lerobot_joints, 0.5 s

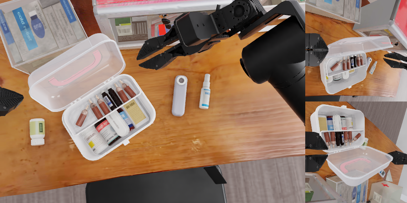R joints -28 -35 29 -112 0 27 82, 416 -12 204, -8 74 -67, 95 26 18, 11. L joints 77 80 71 -121 48 26 -57, 350 288 221, 16 -65 -74, -94 -32 9, 0. Camera 197 -3 840, 18 -2 -98, -12 -99 0
{"right_j1.pos": -28.2, "right_j2.pos": -34.8, "right_j3.pos": 29.3, "right_j4.pos": -112.2, "right_j5.pos": 0.4, "right_j6.pos": 26.7, "right_j7.pos": 81.8, "right_grip.pos": 10, "left_j1.pos": 77.1, "left_j2.pos": 80.0, "left_j3.pos": 71.3, "left_j4.pos": -120.6, "left_j5.pos": 48.5, "left_j6.pos": 25.6, "left_j7.pos": -57.1, "left_grip.pos": 0}

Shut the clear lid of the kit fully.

{"right_j1.pos": -39.9, "right_j2.pos": -26.7, "right_j3.pos": 33.7, "right_j4.pos": -98.5, "right_j5.pos": 2.3, "right_j6.pos": 26.1, "right_j7.pos": 83.0, "right_grip.pos": 0, "left_j1.pos": 77.1, "left_j2.pos": 80.0, "left_j3.pos": 71.3, "left_j4.pos": -120.6, "left_j5.pos": 48.5, "left_j6.pos": 25.6, "left_j7.pos": -57.1, "left_grip.pos": 0}
